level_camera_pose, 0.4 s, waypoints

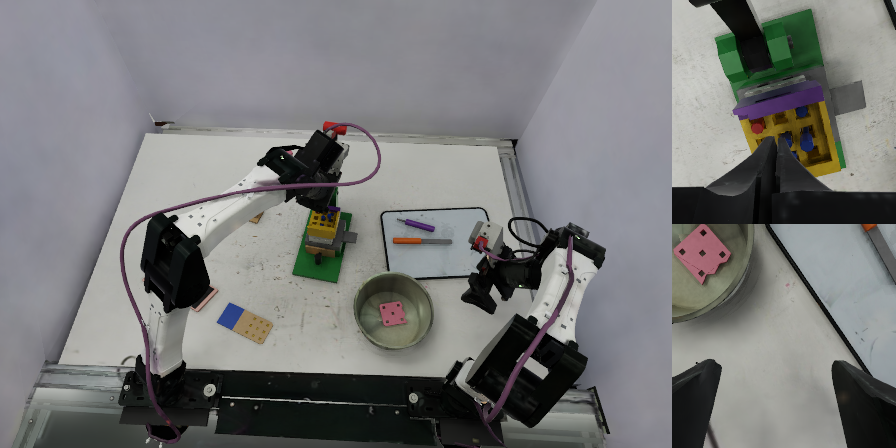R 299 781 356, -61 69 39, 53 -1 85, 76. L -27 780 548, 24 84 49, 89 0 -45, 0. Camera 935, 1 84 54, 100 -1 0
R575695339439569539553499585076 L493695387524584549589500455000

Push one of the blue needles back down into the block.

R575695339439569539553499585077 L493696386525583549589500455000
